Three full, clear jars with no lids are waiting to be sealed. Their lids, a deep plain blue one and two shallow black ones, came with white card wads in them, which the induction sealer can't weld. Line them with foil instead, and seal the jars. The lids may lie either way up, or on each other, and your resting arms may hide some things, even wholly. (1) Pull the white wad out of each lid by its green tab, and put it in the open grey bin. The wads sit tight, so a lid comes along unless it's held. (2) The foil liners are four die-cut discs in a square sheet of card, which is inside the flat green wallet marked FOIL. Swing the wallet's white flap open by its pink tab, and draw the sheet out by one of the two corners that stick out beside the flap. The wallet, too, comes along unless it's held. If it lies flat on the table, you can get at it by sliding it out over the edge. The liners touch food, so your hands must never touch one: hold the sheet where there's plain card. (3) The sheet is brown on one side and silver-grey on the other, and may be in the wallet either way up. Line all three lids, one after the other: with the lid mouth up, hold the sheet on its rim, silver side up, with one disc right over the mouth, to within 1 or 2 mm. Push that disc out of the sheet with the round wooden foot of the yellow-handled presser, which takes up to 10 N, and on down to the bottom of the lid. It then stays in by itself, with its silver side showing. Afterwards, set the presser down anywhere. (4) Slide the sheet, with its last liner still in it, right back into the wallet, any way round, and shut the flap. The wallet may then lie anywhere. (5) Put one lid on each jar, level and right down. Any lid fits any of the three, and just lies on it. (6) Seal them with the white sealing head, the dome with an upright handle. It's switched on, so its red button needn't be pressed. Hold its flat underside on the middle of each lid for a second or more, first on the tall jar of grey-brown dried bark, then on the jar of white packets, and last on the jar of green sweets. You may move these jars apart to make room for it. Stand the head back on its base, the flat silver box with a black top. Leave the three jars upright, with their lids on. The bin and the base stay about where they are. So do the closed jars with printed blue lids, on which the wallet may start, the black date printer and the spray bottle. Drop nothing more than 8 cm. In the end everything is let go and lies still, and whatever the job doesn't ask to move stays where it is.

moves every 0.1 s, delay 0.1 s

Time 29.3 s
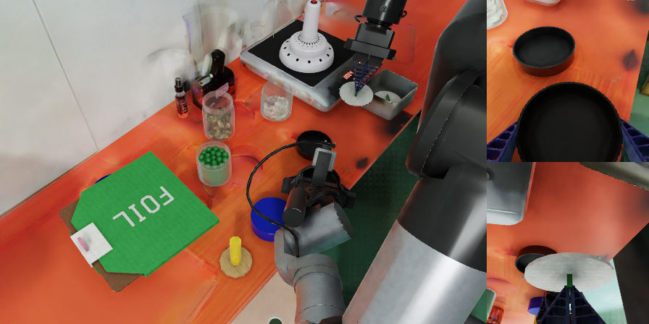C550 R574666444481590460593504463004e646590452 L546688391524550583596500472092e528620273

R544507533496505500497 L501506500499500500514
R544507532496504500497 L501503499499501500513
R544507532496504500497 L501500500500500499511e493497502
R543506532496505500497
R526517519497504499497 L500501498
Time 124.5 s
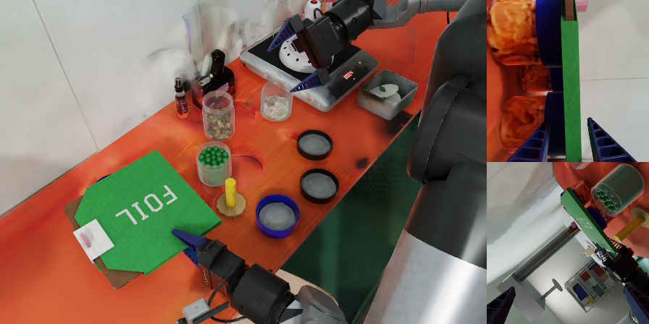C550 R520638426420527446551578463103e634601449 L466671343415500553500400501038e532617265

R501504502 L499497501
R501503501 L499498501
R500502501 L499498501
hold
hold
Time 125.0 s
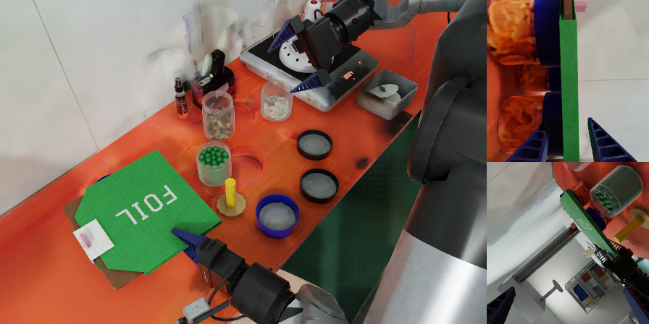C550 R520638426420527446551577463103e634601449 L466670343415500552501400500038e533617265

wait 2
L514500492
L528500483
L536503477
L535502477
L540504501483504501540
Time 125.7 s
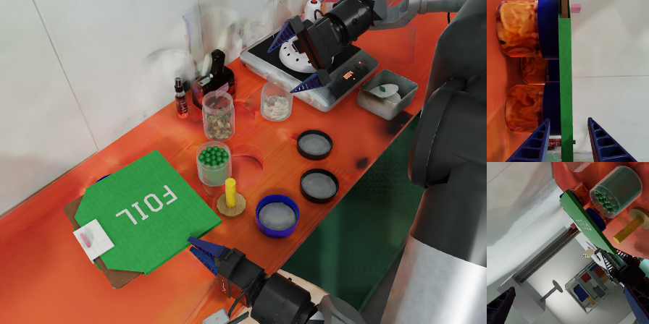C550 R520639426420527446551577462103e634601449 L476669337415498552501400499038e537616262

L543507523468507502540
L529501523480505501540
L527500520481510501533e494489492
L533504524470517503521e488484489
L538501530469524504509
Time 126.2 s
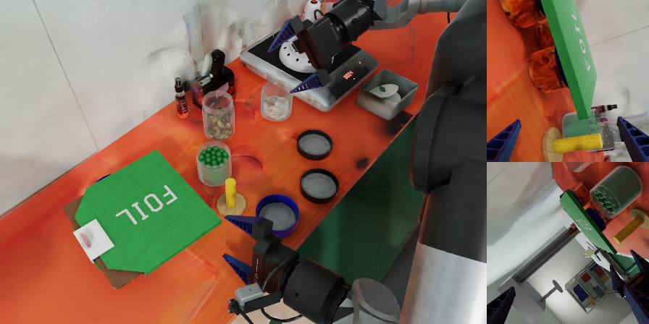C550 R520638426420527446551577462103e634601449 L494672347424523560511413547102e538610255

L536500528473526504500
L533501524474529506500
L531500525476530507500
L529500523478531508500
L529499523480533509500
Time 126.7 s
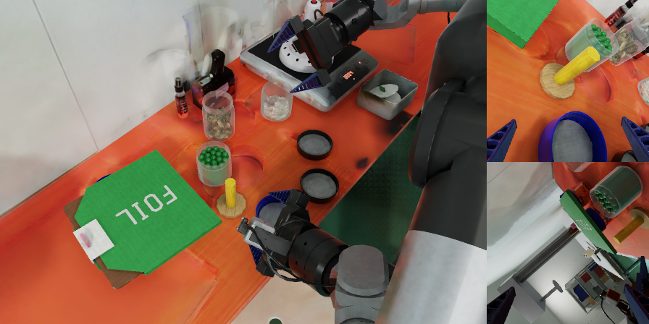C550 R520638426420527446551577462103e634601449 L509674358452548573546443568103e526602254

L527499522481534510500
L527499522482534510500
L526499521483535511500
L525499520484535511500
L524500520485535511500e465487548
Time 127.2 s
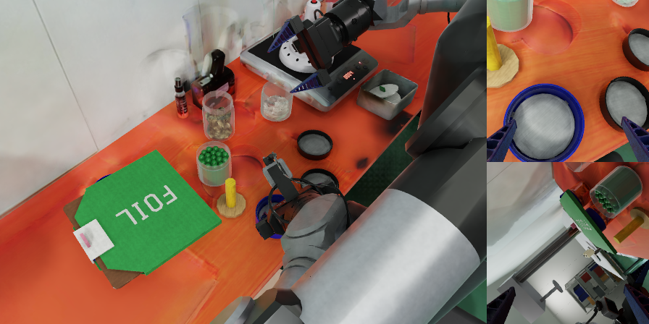C550 R520638426420527446551577462103e634601449 L524676368487569571588475540103e504594269

L525500521486536511500e469488555
L524500521487536511500
L522500521487537511500
L522501521487537510500
L521501522488537511500
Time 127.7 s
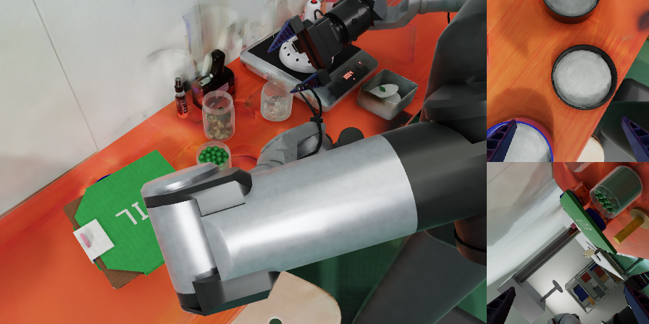C550 R520638426420527446551577462103e634601449 L538676378515586549598495479103e490586299

L510501514494521507500e501487544
L499500506499505503500e501499509
L497502498
hold
hold
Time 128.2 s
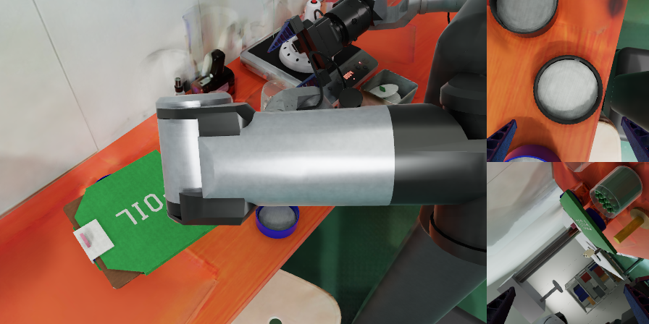C550 R520638426420527446551577462103e634601449 L542677382519591538590500456103e489582318

hold
L502515505
L505529511
L508536512
L507536512
L505525508e511525502
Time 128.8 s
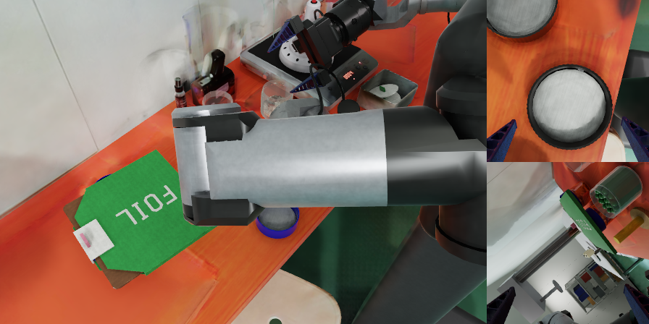C550 R520638426420527446551577462103e634601449 L545689387519591538590500456103e492589321

L503515504e507518497
L501506502500500499471
L501501502500501500471
L500500501500500500482
L500500500500500500484
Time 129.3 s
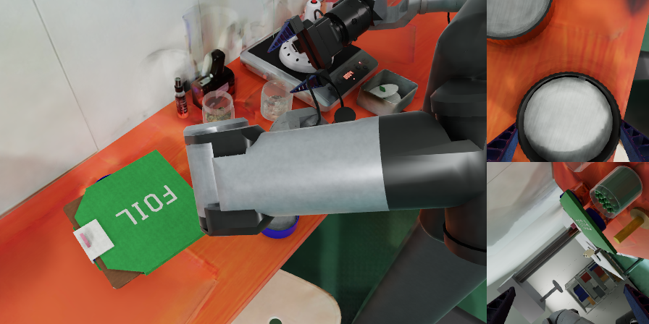C550 R520638426420527446551577462103e634601449 L545693388519591537590499455091e494592320

L501500500500500500484
L501500501500500500484
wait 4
L497478502501498496490
L494456504502495492490
L486445512506489484490
L483447514507484476490
L474452516507480473490
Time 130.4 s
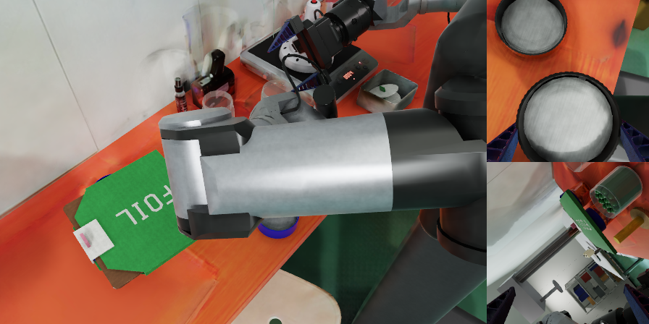C550 R520638426420527446551577462103e634601449 L542674391534582546593479469091e489584313

L477461515507483475490e495485468
L480476511505487484490e500500474
L482477511505486482490
L486481509504490485490
L479477511505485480490
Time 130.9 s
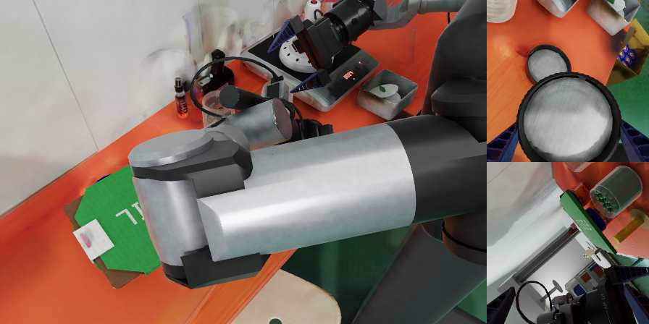C550 R520638426420527446551577462103e634601449 L535659397547564561586451486091e488581299

L477470515507481473490
L470470515507478470490
L471473515507478469490
L473475516507478469490
L472481515507479469490
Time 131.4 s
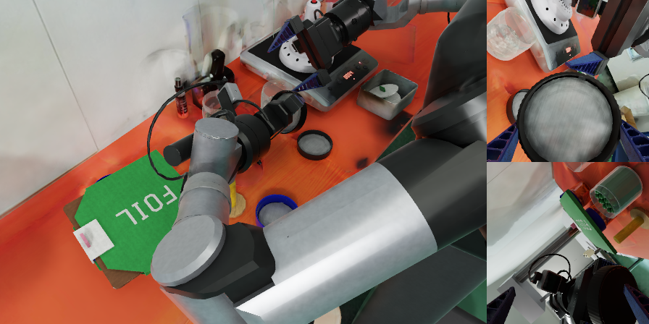C550 R520638426420527446551577462103e634601449 L522643405544527586548412503091e498598286

L473483515508479469490
L472490514507479469490
L473494514507479469490
L483499508504487483490e526526501
L495502501501496495490e512511500
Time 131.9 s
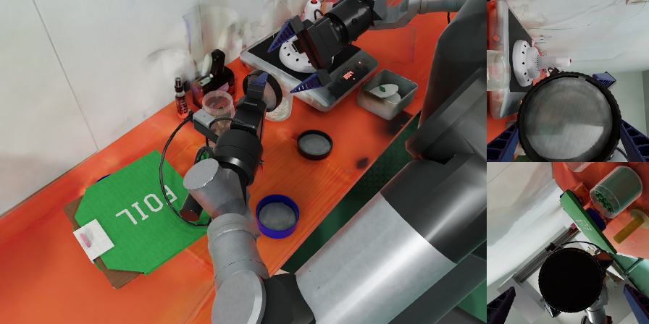C550 R520638426420527446551577462103e634601449 L510638412521500598502400500091e510613284

L497499500
hold
hold
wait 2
R493500490
R486501480
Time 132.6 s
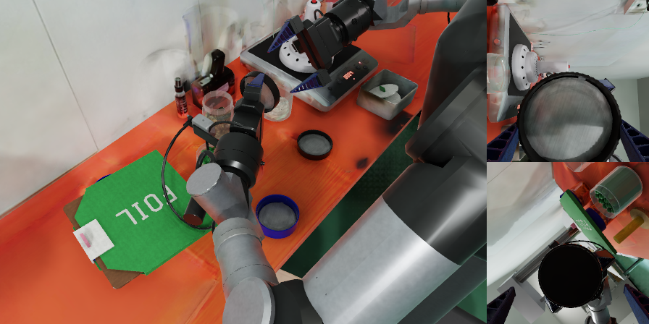C550 R519639426420528447551577462103e634602449 L509638412519499598500400499091e513615284

R483499472
R483499473
R483499473
R483499474
R487499481
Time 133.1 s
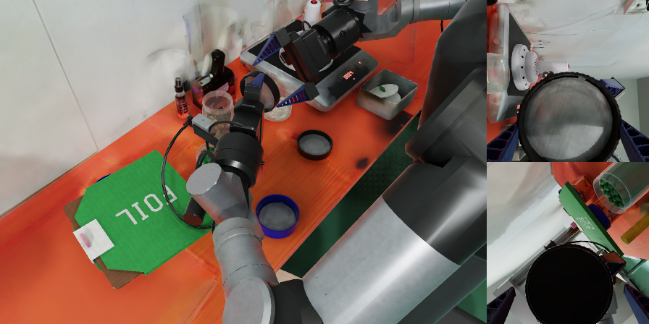C550 R511639414420528447551577462103e629604448 L509638412519499598500400499091e513615284

R492499487
R497500495500500500471
R500499497500499500471
R500499499500500500482
R500500499500500500482
